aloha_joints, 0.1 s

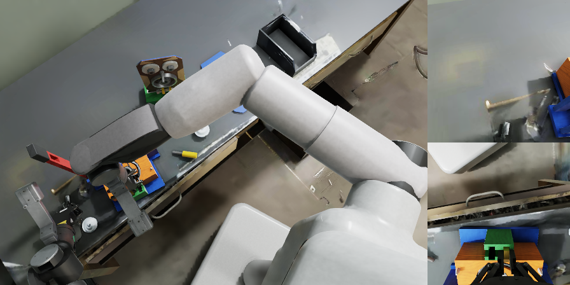R joints 95 7 -122 -64 19 -8 64, 466 -10 73, -1 1 -100, 51 86 0, 8. L joints -46 27 57 -68 -50 42 -2, 613 112 24, 55 -34 -76, -53 -85 -1, 6. Camera 193 22 965, 16 -28 -95, -87 -49 0
[-0.800, 0.477, 0.998, -1.181, -0.874, 0.729, -0.039, 0.08, 1.657, 0.119, -2.137, -1.113, 0.326, -0.142, 1.124, 0.11]

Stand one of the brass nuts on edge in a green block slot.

[-0.799, 0.478, 0.999, -1.179, -0.874, 0.731, -0.041, 0.48, 1.659, 0.119, -2.137, -1.116, 0.328, -0.144, 1.124, 0.00]
